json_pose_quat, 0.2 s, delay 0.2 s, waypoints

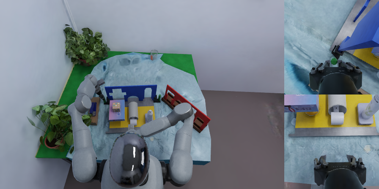R 295 35 101, 27 2 -96, 8 -100 0, 70. L 677 322 79, 10 -14 -99, -82 -57 0, 25. Camera -132 -40 1397, 55 1 -84, 2 -100 1
{"right": {"position": [0.295, 0.035, 0.101], "rotation": [0.006, -0.990, -0.040, -0.135], "gripper": 0.070}, "left": {"position": [0.677, 0.322, 0.079], "rotation": [0.039, 0.882, -0.463, 0.076], "gripper": 0.025}}

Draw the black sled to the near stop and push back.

{"right": {"rotation": [0.004, -0.991, -0.041, -0.129], "gripper": 0.071}, "left": {"position": [0.676, 0.322, 0.078], "rotation": [0.042, 0.882, -0.463, 0.083], "gripper": 0.016}}
